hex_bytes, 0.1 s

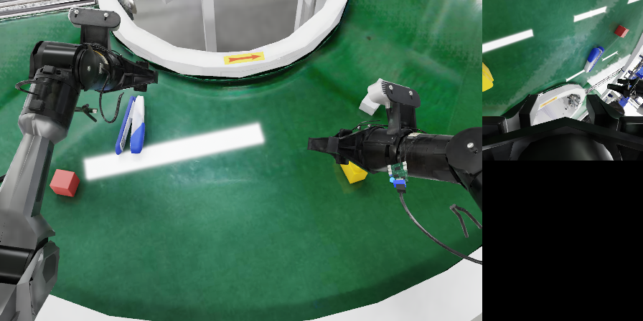R 140 636 366, -62 64 45, -77 -59 -24, 61. L -210 667 525, 7 83 56, -99 0 12, 74. Camera 829, 0 88 47, 100 0 0

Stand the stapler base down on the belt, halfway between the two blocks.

8008008008008008004A783A7FE85B8048147FE22B
